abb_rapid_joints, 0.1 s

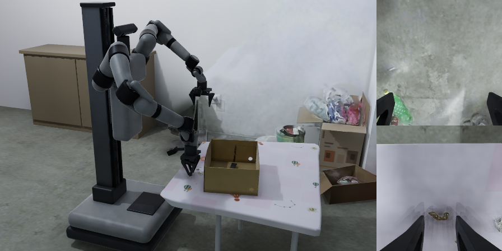R joints -54 42 -79 -89 -56 -36 -49, 377 -140 20, 1 0 -100, 0 100 0, 31. L joints -60 107 -80 -121 -4 5 -53, 247 410 172, 0 0 -100, -100 -2 0, 89. Camera 917 -1654 830, -32 88 -34, 94 34 0
T_ROB_R: MoveAbsJ [-53.9,42.1,-78.8,-89.1,-56.1,-36.4,-48.7], vmax, fine, tool0;
T_ROB_R: g_MoveTo 30.7;
T_ROB_L: MoveAbsJ [-60.2,106.7,-80.1,-121.2,-4.4,5.3,-53.1], vmax, fine, tool0;
T_ROB_L: g_MoveTo 89.3;

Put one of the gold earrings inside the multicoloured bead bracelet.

T_ROB_R: MoveAbsJ [-53.1,41.7,-78.4,-87.7,-56.8,-37.0,-47.7], vmax, fine, tool0;
T_ROB_R: g_MoveTo 32.0;
T_ROB_L: g_MoveTo 89.1;
